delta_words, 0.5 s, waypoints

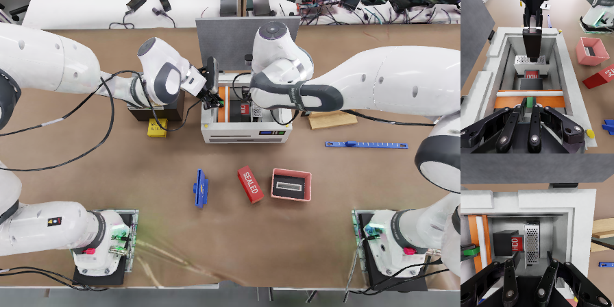R 95 798 473, 0 100 0, 100 0 -1, 61. L -61 806 483, 53 85 0, 0 0 -100, 14. Camera 938, -2 95 32, 100 2 0

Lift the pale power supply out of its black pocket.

R left 5 down 33 away 6 tipaway 0 open 1 L right 0 close 14
